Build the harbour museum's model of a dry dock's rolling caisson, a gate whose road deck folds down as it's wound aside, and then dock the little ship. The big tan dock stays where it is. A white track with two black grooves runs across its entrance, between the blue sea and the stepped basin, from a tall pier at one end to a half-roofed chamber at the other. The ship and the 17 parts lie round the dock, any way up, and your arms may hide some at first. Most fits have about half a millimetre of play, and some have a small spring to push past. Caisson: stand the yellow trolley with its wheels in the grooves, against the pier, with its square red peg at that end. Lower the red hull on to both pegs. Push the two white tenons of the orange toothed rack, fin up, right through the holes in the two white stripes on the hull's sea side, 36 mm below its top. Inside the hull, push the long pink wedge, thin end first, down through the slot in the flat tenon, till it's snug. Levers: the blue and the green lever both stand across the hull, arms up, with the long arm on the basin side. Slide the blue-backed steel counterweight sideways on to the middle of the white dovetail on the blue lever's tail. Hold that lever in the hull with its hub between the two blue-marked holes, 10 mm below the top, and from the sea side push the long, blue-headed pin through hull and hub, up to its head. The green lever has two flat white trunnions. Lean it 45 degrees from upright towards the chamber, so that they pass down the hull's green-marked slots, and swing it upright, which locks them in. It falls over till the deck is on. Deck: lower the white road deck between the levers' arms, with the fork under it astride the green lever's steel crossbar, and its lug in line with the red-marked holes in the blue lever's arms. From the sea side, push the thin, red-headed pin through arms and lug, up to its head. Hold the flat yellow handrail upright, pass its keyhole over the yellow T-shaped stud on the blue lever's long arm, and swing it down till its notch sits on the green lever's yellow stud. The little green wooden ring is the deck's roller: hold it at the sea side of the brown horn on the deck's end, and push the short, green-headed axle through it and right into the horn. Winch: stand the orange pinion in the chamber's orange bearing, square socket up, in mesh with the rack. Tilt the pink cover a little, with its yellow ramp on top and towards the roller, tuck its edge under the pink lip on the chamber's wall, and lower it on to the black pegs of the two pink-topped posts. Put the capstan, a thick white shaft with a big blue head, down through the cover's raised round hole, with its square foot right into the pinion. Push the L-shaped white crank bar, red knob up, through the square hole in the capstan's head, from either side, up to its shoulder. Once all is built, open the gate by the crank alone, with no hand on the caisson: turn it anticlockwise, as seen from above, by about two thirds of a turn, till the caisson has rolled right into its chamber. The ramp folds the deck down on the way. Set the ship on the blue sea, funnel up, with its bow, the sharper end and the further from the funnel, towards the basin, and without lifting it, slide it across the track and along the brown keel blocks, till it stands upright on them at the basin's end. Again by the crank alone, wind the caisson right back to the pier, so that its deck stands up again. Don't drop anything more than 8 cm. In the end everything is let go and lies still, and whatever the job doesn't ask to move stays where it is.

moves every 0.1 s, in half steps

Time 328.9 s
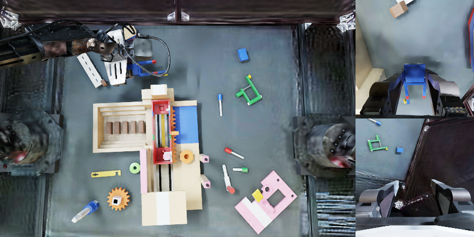C584 R582575289475580554469441574061 L465663307525597502490501600033

R486514509497498492500 L501496502
R486514509498498494500
R486512509498498494500
R486512509498498494500
R486514509496498493500
R486512509496498495500
R486512509498498494500
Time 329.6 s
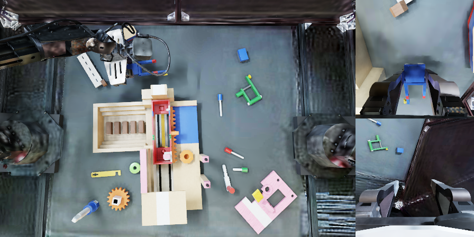C584 R582575289475581554469441574061 L465663308525597502490500600033

R488512508498498494500
R486514509498496494500
R486512509498498494500
R486512509498498494500
R488512508497498492500
R488514508496498493500
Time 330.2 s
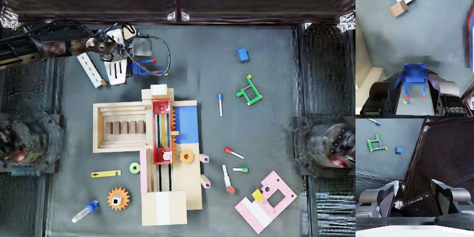C584 R582575289475580554469441574061 L465663308525597502490500600033

R486514509496498493500
R486512509498496494500
R486512509498496494500
R488512508498498494500
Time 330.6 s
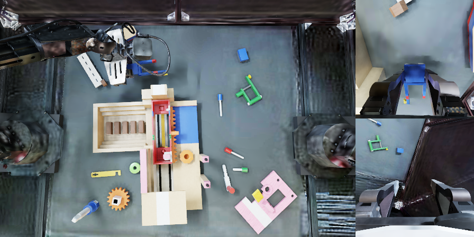C584 R582575289474581553468441574061 L465663308525597502490500600033

R488512508498498494500
R489514510498498494500
R488512508498498494500 L506478504
R488512508498498494500 L513456506
R488514508497498492500 L516430509
R488512508498498494500 L516414509499502498490
